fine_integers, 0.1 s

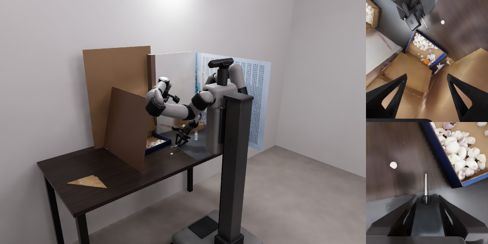R 341 35 18, 14 56 -82, 97 -26 -1, 47. L 356 168 312, 29 2 -96, -64 75 -18, 89. Camera -1056 1175 845, 72 -61 -34, -65 -76 0
34149,3467,1774,-21308,-16279,-6698,4749,35616,16753,31167,-10197,26697,-1216,8889

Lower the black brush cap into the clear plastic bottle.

34249,3592,1774,-21321,-16254,-6675,4894,35616,16753,31167,-10197,26697,-1216,8889
